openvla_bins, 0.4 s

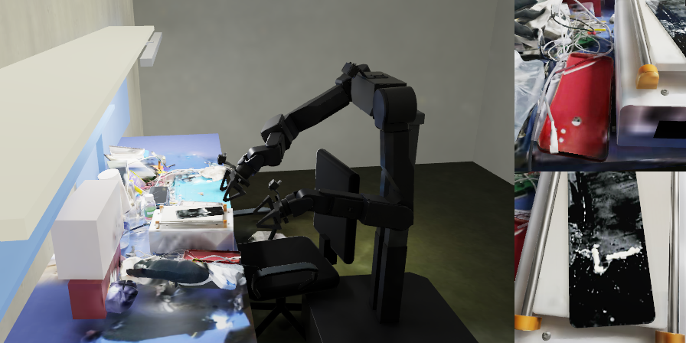R -114 76 1743, -66 74 14, -17 -33 93, 99. L 4 155 1657, -93 37 3, -10 -33 94, 99. Camera 848, 0 -94 -34

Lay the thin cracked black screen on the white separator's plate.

128 129 129 129 128 128 254 128 128 128 128 128 128 253
